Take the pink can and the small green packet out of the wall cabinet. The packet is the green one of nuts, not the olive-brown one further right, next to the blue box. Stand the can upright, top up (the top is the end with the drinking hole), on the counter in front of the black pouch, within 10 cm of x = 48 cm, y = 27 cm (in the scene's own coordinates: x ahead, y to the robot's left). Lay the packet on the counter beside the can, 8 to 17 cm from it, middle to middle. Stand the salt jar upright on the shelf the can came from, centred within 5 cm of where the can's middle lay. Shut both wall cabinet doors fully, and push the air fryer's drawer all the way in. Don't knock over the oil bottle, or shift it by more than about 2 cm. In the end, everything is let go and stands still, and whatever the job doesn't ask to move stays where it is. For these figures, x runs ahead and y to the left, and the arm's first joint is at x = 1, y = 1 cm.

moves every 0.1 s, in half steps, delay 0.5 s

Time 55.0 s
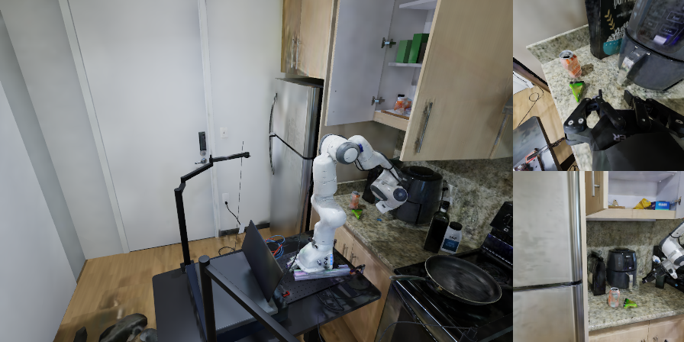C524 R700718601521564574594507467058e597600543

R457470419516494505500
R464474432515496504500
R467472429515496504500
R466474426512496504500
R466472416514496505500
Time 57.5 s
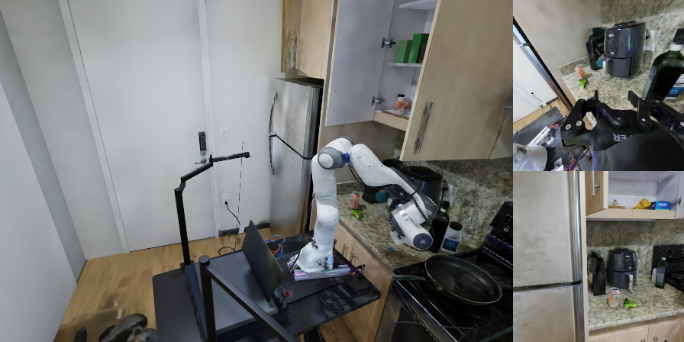C524 R689696534529533590592517464070e594601530

R516510414507492510500
R529514416510492510500
R541514418511492509500
R548514411511492509500
R540516425510492510500
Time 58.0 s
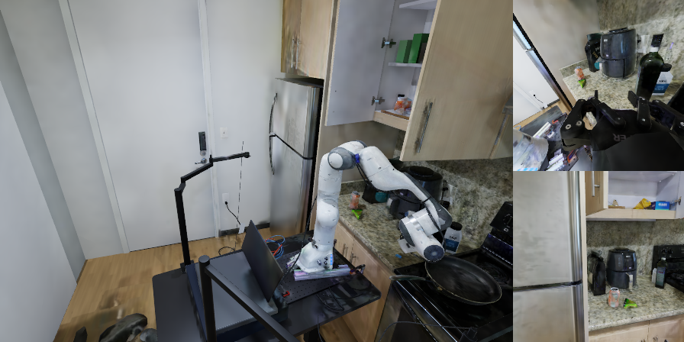C524 R691694519529529591592519465070e606603526

R550524435508488509500
R562528446510486507500
R575528449510484507500
R559528460508486509500
R562534472508484509500
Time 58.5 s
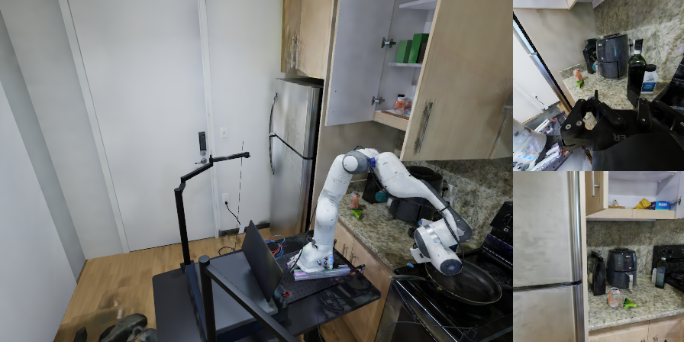C524 R698693506528525593592521466070e622608520

R568534484507484508500
R580534491507484508500
R563528493505484509500
R563530503504484511500
R565532510503484510500
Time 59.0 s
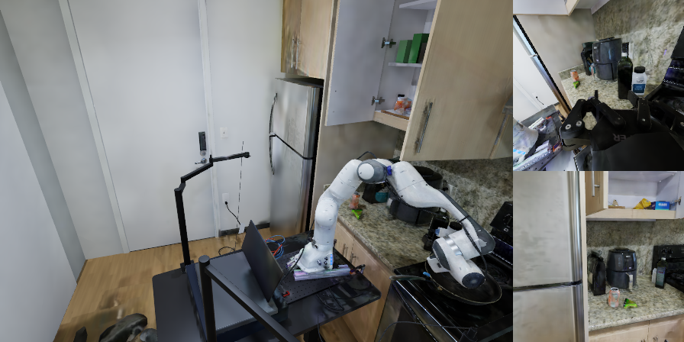C524 R711696498525521594594520471070e637618514

R573532516503484510500
R559530512503486510500
R559532518500486510500
R563536523498486509500
R572536531497486508500
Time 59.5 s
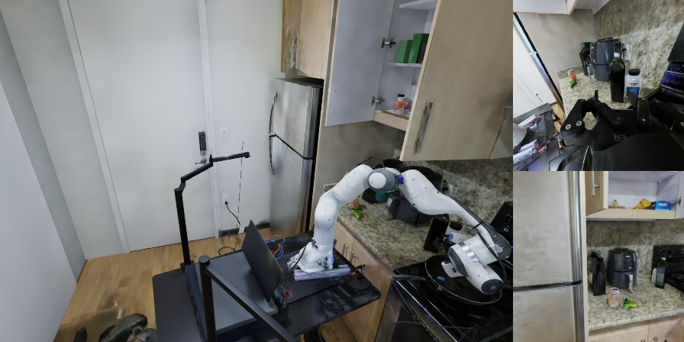C524 R724699499521519596596516476070e645626510

R559536525498488509500
R564540529494488508500
R567542534492488507500
R577544541491488505500
R562540535491490508500
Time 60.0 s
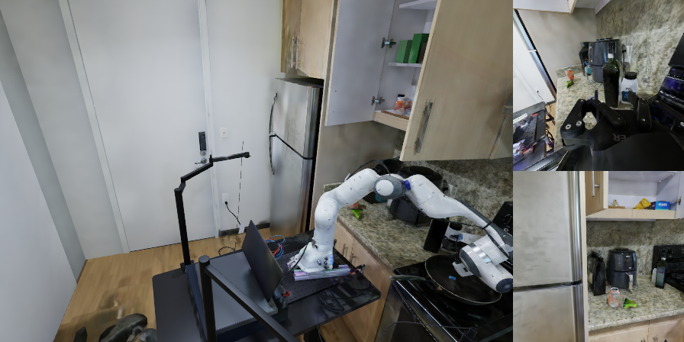C524 R737701505516517597597513482070e651634509

R563542539490488507500
R567542541488488506500
R567540541489490504500
R569540545489490504500
R564540544489490504500
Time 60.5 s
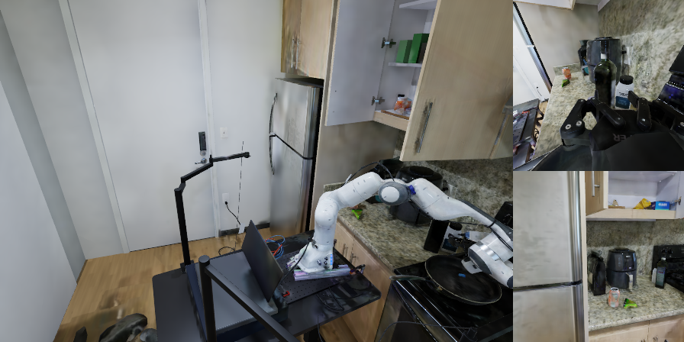C524 R748703513511518598599508487070e656640509

R558540540488490506500
R544538529490492507500
R537538524490494507500
R533536520490494507500
R529534518491496508500
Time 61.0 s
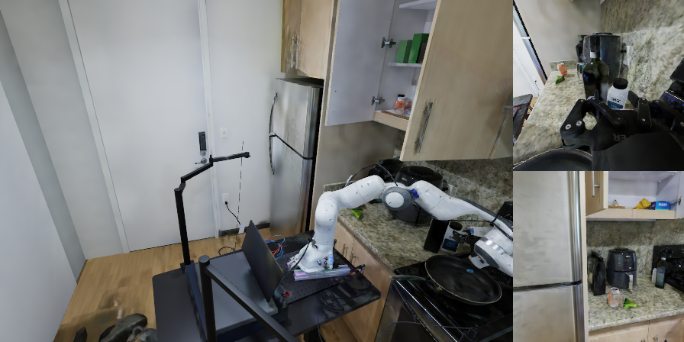C524 R760704521508521597600502492070e661647511

R525534517491496508500
R523536516493496510500
R521536516491496511500
R521536516491498511500
R521536516491498511500
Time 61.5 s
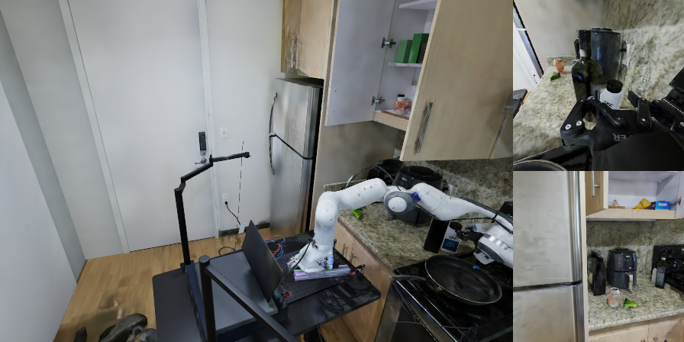C524 R768705527505525597600497496070e664652512

R516534515493498510500
R511534511494498511500
R507534508495498514500
R505534504495498514500
R503534502495498514500
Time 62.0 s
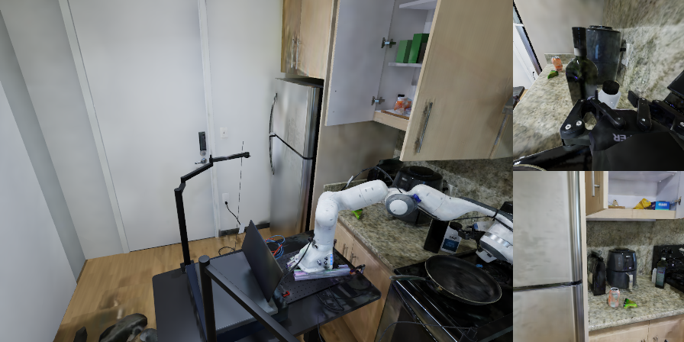C524 R771705529504526596600495497070e665655512

R502532504495498514500
R500530503496498512500
R499522502497498508500
R497512500
R496504499
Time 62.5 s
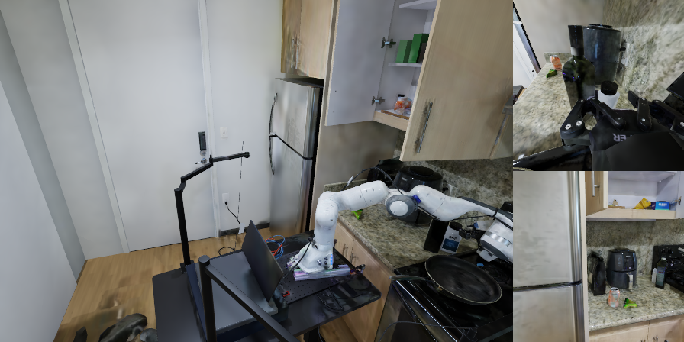C524 R772706530504527596600495497070e666657513

R494498498
R491496498
R491498498
R490498500
R492498501
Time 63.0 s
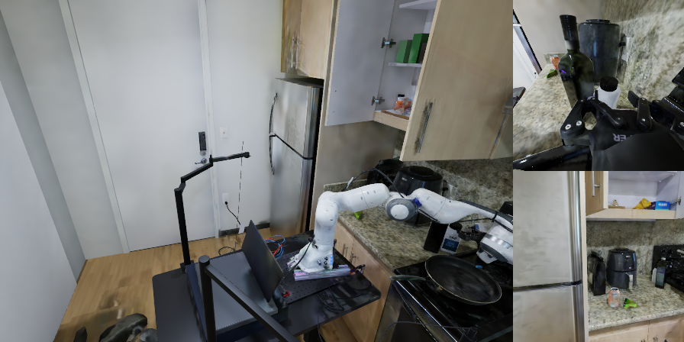C524 R773710531503528596600500497070e667661512

R492498501
R494498501
R497498500
hold
hold
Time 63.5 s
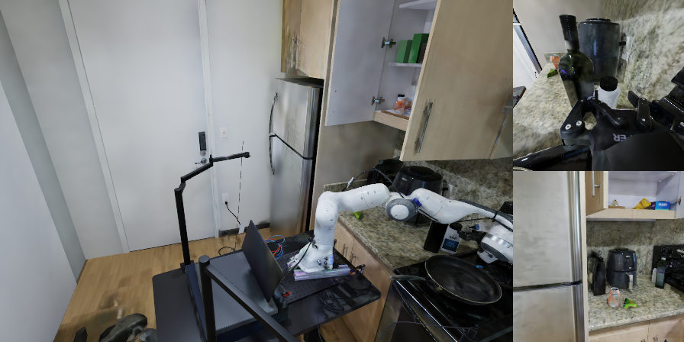C524 R773710531502529596600500497070e667661512

R499496517
R502496534
R501498548
R504500556
R507506553
R509512547498506496500
R507514540498506496500
R508516536498506496500
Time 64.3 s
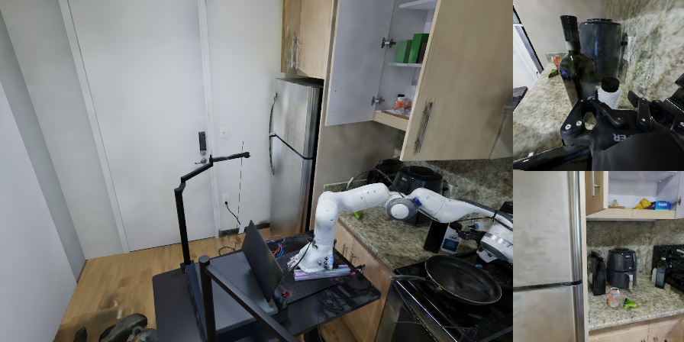C524 R772709533501529596600501499070e667660513

R507514530498506496500
R508514529498506496500
R508512526499506494500
R510512523499506494500
R511508516499506494500
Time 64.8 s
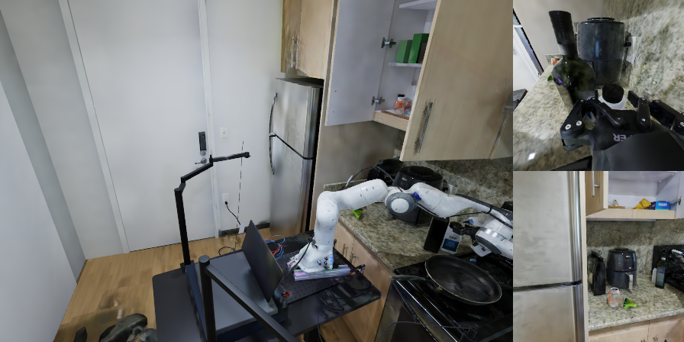C524 R772710542499529596600502501070e667656518

R510506510500506497500
R509504505500506497500
R510504503500506497500
R510504503500506497460
R510504503500506497460
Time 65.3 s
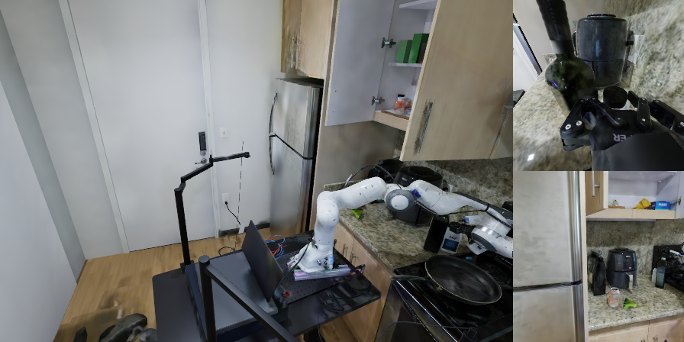C524 R772712547499529596600502501070e667653521

R508502503500504497460
R504500501500502497460
R504490498500502497460
R507480498500502497460
R509460495500500497460
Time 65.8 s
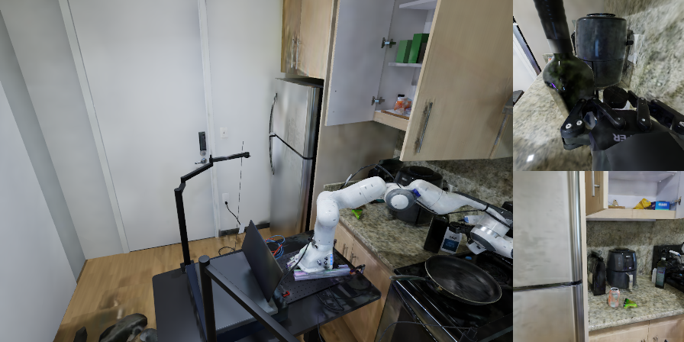C524 R772712548500529596600502500063e667653522

R510442493
R510420493
R513402493
R515390491
R513386493
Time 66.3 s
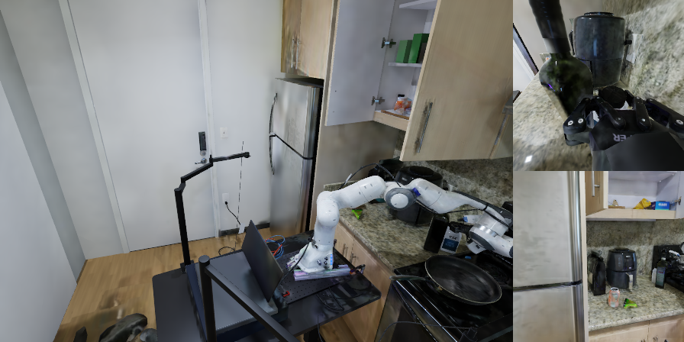C524 R773712548502530595600501498055e667651522

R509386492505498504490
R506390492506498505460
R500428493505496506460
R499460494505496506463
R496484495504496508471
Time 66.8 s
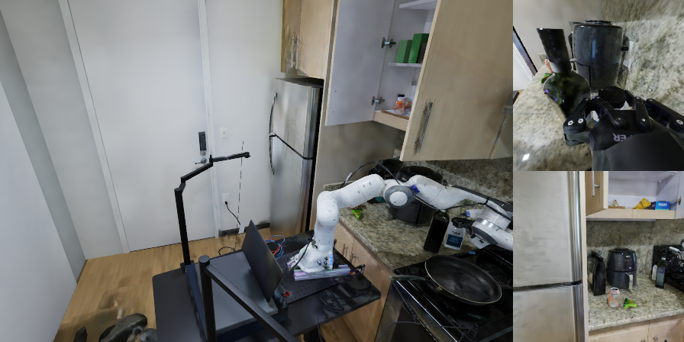C524 R775703547503531595600498497055e665648522

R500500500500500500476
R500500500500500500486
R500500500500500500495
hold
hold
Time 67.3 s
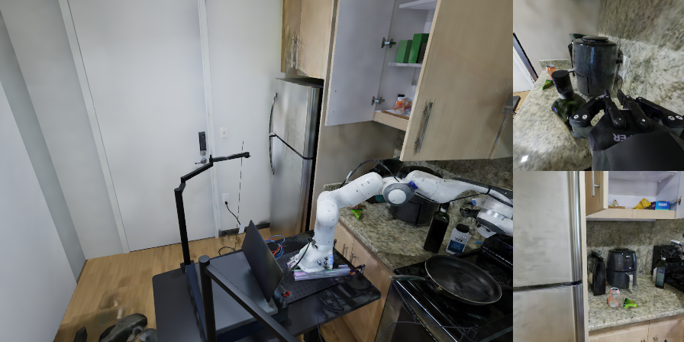C524 R777688546505531595600497496019e663645521

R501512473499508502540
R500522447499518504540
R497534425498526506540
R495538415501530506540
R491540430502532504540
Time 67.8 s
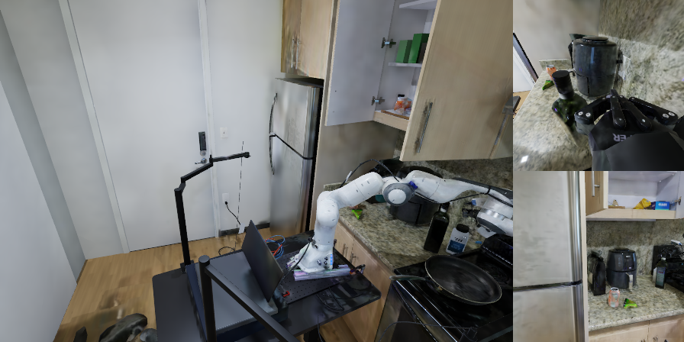C524 R776688546505531595600497496000e663644521

R492542448503534502540
R495526474504524501533
R496524492504524501524
R499522502503522500516
R502524504503522500508
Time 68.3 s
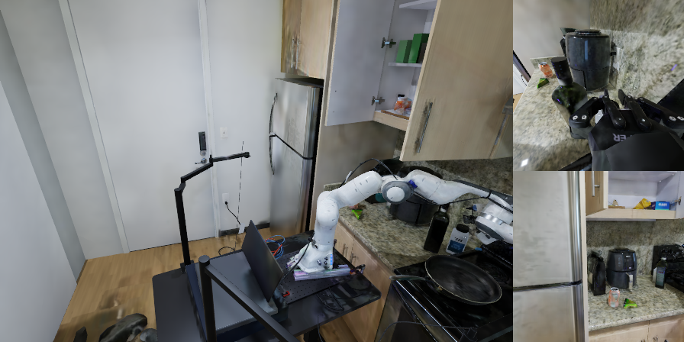C524 R776695535517534592598499483037e661640520

R502514504504518498500
R503510502504516498500
R504506498502516497500
R506506495502516497500
R508506496502514497500
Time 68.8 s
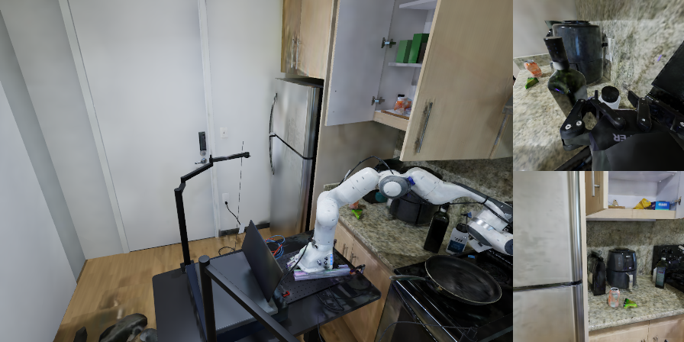C524 R775702531527535590596501471070e657635521

R508506496504514498500
R510506497504514498500
R511502496504512498500
R512496494504510498500
R512490494502508497500
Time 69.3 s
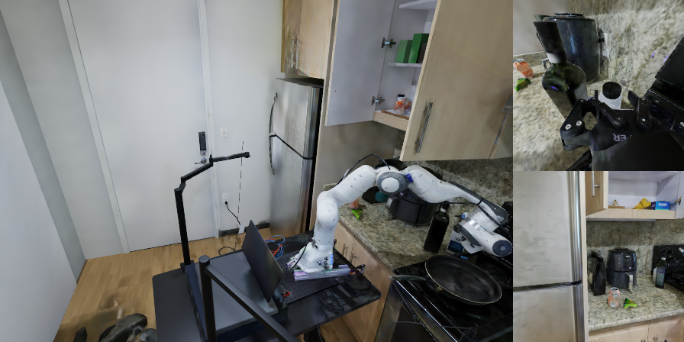C524 R774707532534536587593500464070e655631523

R515486494502506497500
R515486494502506497500
R515486494502506497500
R512490494504504498500
R508494496
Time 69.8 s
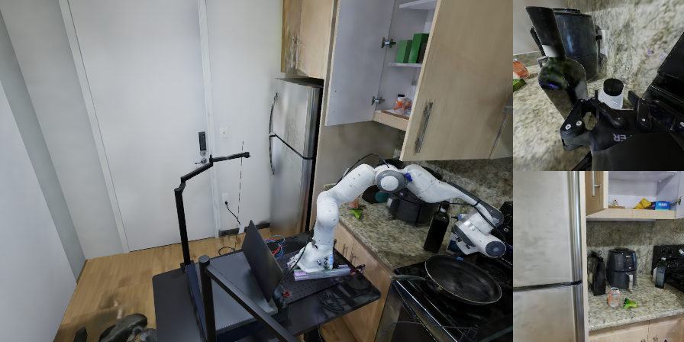C524 R773710532537536586592501460070e654630524

R506498499
hold
hold
hold
hold
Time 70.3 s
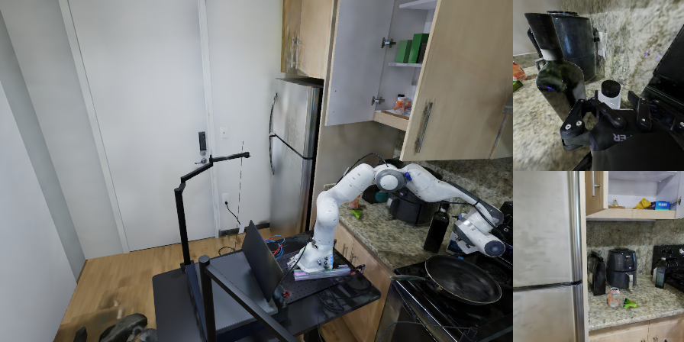C524 R775708532540535585591500458070e654629525

hold
R507508513500502500505
R515514527500506500505
R519520537500508500500
R521524544499508502500
R514520534499506502500
R514516528
R513514523
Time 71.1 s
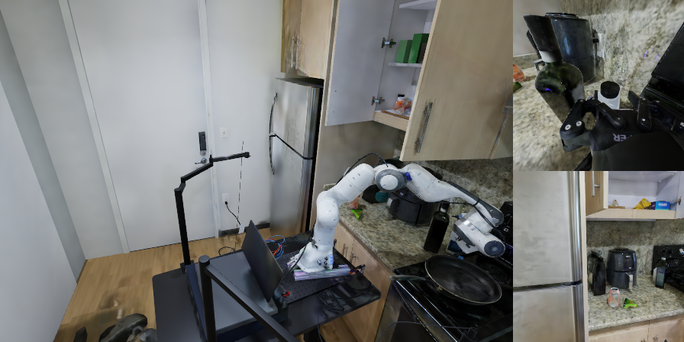C524 R775708532541534585590500457073e654629525

R512512514
R513512515
R513512515
R513510513
R513510513
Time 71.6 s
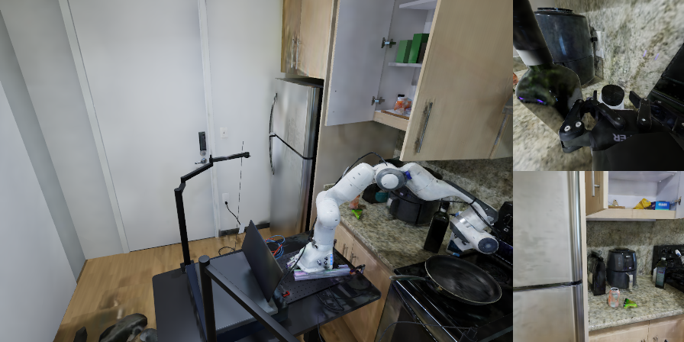C524 R778710539542534584589501455075e655629528

R513510513
R511508509
R511508506
R509506502498504499460
R510504500498504499460
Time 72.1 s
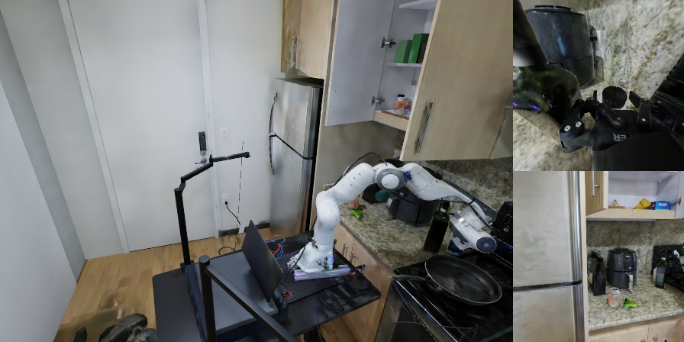C524 R779712542543534584589501454075e655630529

R507504500498504499460
R506504502498502499460
R503504502498500499460
R503502502498500499460
R502504501498496499460
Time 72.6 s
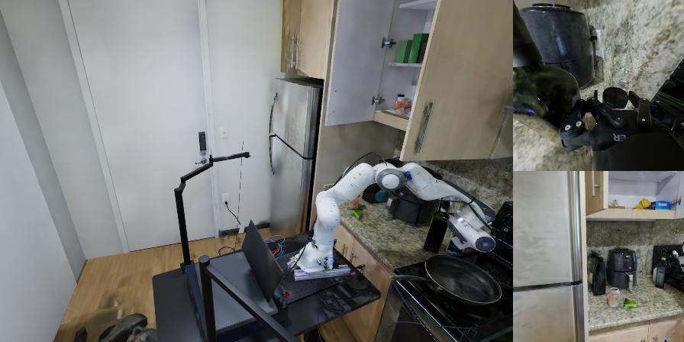C524 R780712543543534584589501454068e655630530

R500504500498492499490
R498504499498484499490
R496504499498478499490
R494504498500470500490
R492504497500464500490
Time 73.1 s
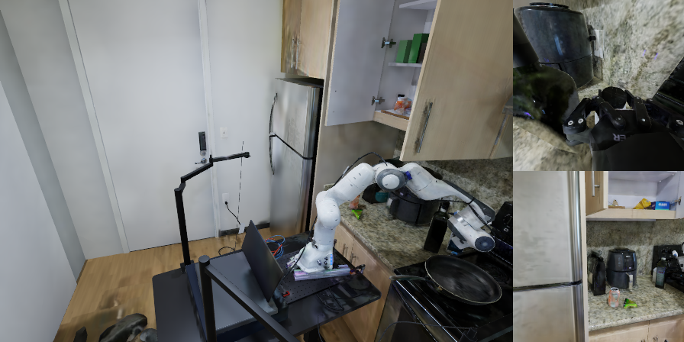C524 R781712544544534583588501453055e656630530

R491504495500460503490
R492504494500460503490
R492504491499460504490
R493504490499460504490
R491504488498460506490
